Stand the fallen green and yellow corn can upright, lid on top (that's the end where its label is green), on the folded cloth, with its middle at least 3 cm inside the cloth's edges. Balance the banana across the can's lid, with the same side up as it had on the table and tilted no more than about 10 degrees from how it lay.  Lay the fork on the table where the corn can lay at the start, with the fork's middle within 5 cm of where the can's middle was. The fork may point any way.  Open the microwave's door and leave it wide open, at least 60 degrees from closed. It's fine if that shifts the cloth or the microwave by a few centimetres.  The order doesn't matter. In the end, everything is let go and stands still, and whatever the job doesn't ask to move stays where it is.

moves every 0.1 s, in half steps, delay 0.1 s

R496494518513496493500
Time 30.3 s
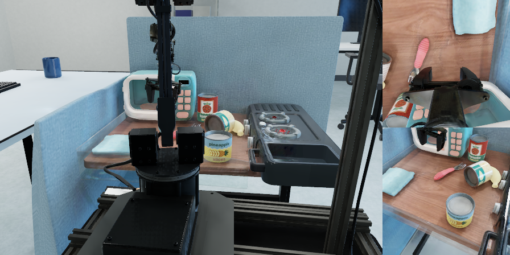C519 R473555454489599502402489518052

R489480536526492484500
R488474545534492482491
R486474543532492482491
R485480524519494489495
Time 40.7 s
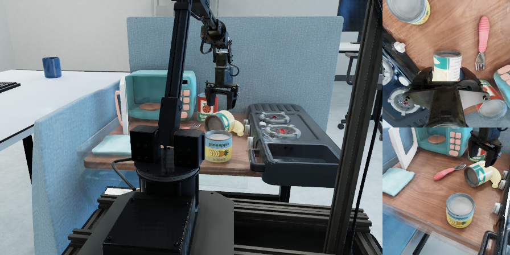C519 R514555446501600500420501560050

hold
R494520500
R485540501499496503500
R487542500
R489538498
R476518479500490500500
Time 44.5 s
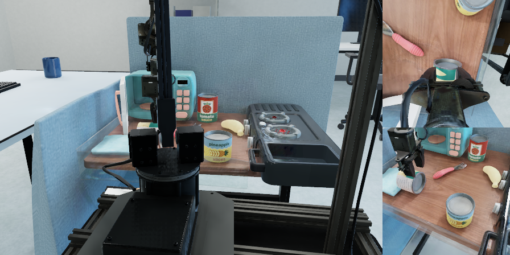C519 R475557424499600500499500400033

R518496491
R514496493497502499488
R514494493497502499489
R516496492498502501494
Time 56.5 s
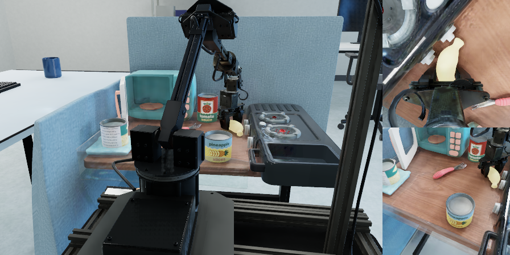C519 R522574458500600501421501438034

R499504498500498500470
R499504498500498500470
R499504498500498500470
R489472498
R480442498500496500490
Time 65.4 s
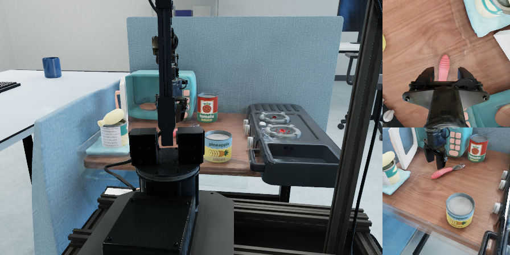C519 R481564444501600500414501550043

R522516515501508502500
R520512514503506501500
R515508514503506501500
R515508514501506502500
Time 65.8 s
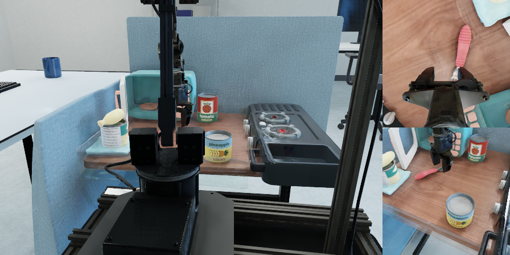C519 R484567446501600500415501553043

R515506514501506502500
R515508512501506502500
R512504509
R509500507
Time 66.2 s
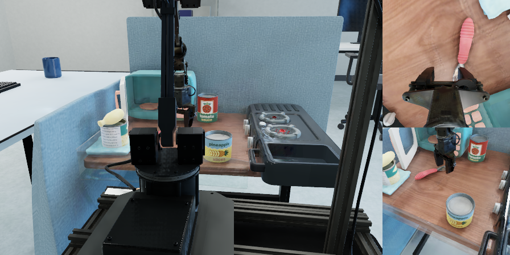C519 R486569448501600499417501555043

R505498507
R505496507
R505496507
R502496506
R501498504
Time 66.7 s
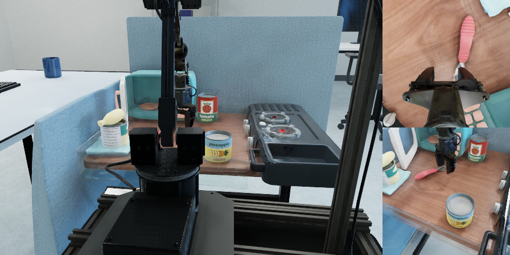C519 R487569448500600500417500556043

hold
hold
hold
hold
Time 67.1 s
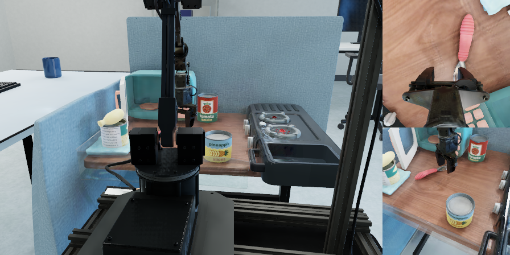C519 R487569449500600500417500556043

R473490490502504499500
R446482481
R453480481
R439490479500500500500
R436498476500506500500
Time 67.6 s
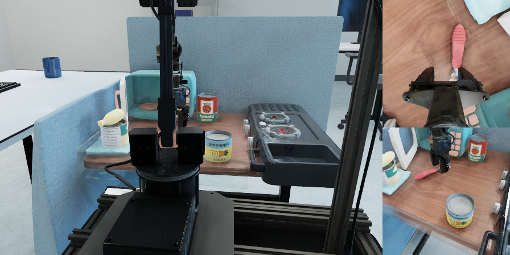C519 R481569447500600500421500561043

R447518476
R460532478497498497500
R478538485
R488538489
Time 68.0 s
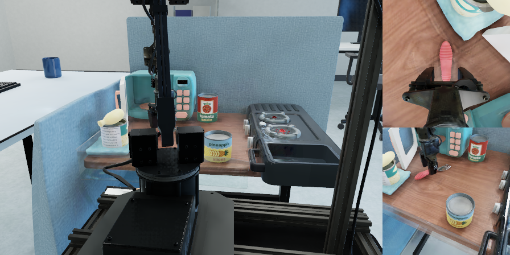C519 R473571445499600502423498564043

R494526489496498499460
R497514491496498499460
R495504493497498499471
R497504492497498499480
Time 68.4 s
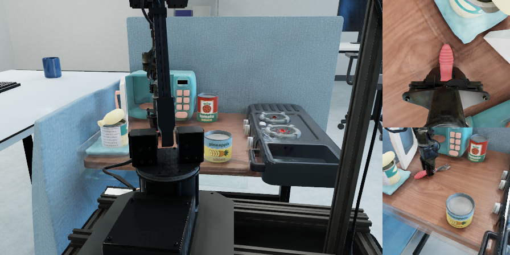C519 R473574444499600501423499564021

R497504492497498499480
R497502492497498499480
R497478497
R496454499500498500490
R498444501
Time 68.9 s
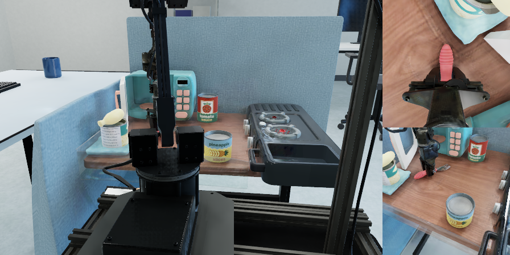C519 R472574443500600499423500564021

R499444503
R499458504
R498476505
R499486504
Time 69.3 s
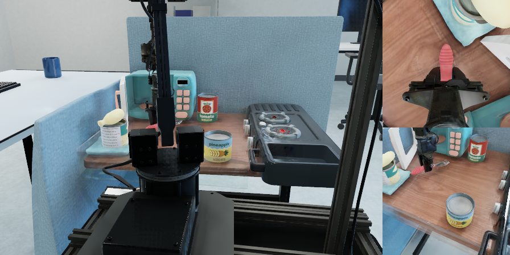C519 R472568442500600498423501564021

R499490504
R499490504
R499490504
R499494503
hold
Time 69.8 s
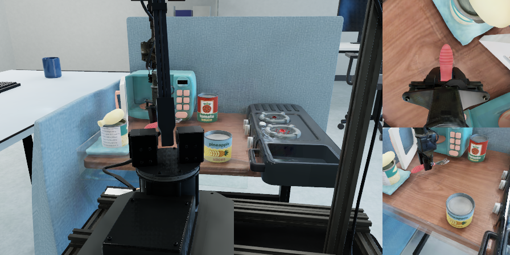C519 R472567443500600499423501564021

hold
hold
R530504500502502499490
R559510500
R572510500
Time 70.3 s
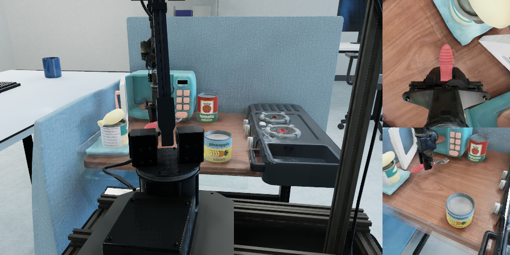C519 R473567443500600499422500562021

R587518499500508500490
R588524496498508501490
R576524494496506499490
R578520498
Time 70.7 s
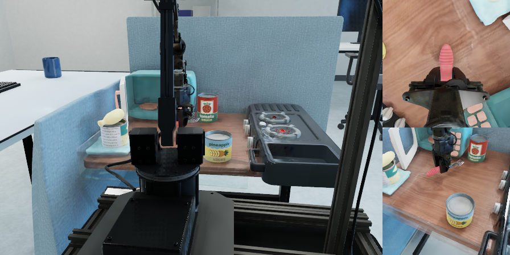C519 R487567444500600501422499562021

R582514503500504500490
R575516501
R568514499500506500490
R558516496
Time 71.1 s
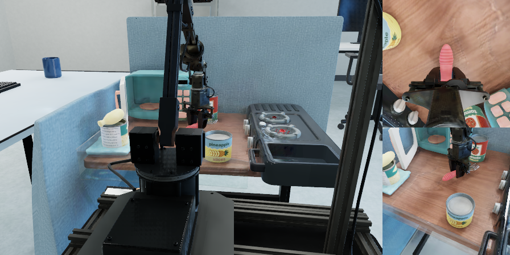C519 R499569444500600500422500562021

R550516497
R542514498
R535512498
R531512497
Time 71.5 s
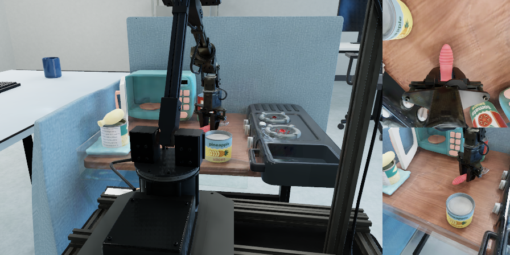C519 R507570443500600500422500563021

R523510498
R516514498
R511518500
R511522502
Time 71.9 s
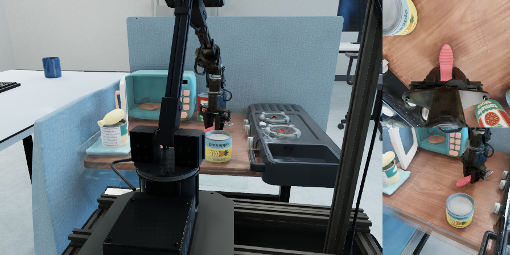C519 R509571443501600500422501563021

R512522504
R511516502
R509512501502502499517
R508508499502502499517
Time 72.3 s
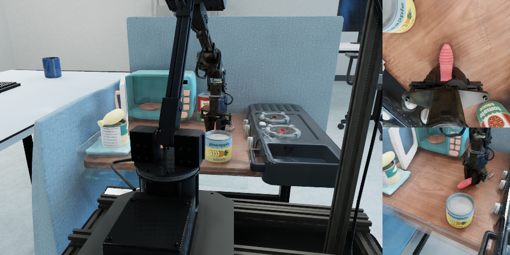C519 R510573444501600500422501563021

R506508498500502500514
R506506498
R506508498
R506506498
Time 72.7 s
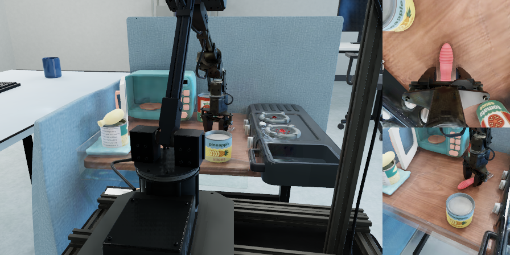C519 R510573444501600501423500563036

R504506499
hold
hold
hold
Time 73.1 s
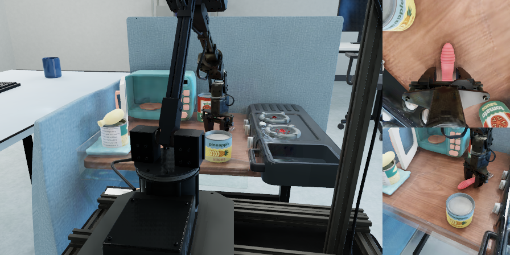C519 R511574444501600500423500564036

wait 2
R499468498
R499436498
R500416494502500499510
R501404497506500498510
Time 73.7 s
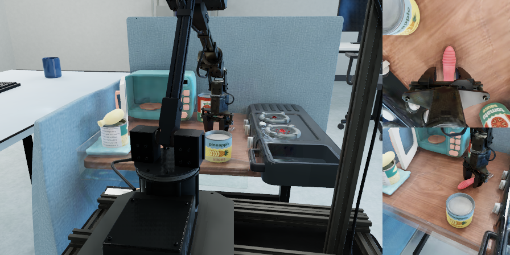C519 R510571442500600497423502564038

R500396489504500499512
R499396485504500499507
R501430491
R502466499
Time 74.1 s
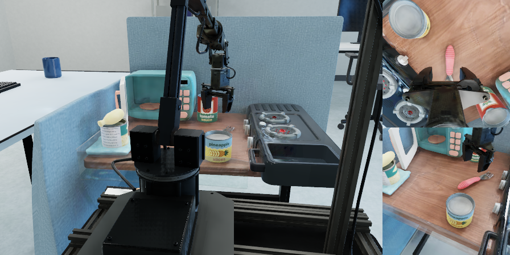C519 R510554441500600499423501564051

R499488498
R499492498
R499494498
R499494498
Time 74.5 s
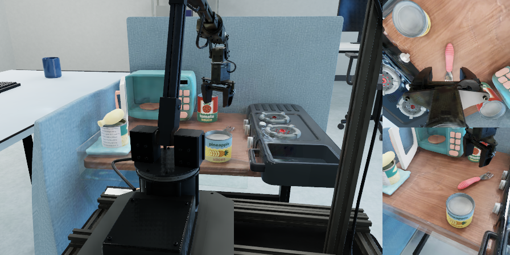C519 R511552441500600500424500564051

R499496498
hold
hold
hold
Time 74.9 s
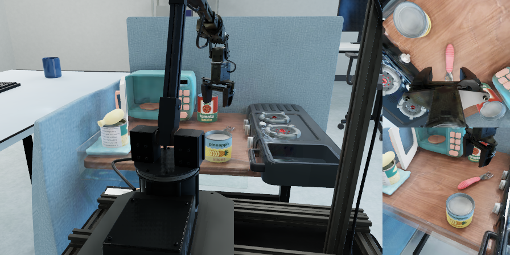C519 R510552441500600499423501564051

hold
hold
hold
hold
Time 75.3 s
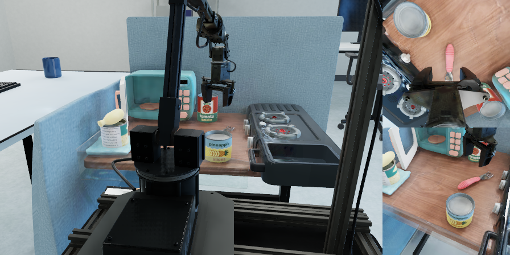C519 R510551441500600500423501564051

hold
hold
hold
hold
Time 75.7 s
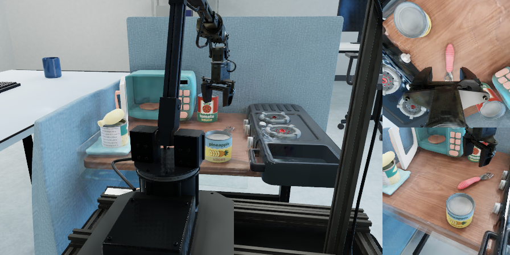C519 R510551441500600500423501564051

hold
hold
hold
hold
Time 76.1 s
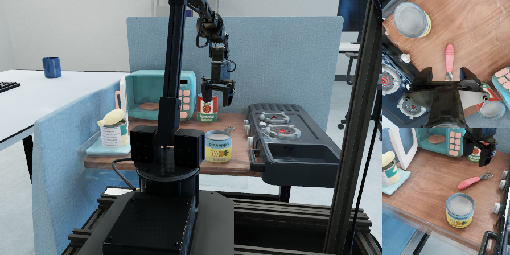C519 R510551441500600500423501564051

done
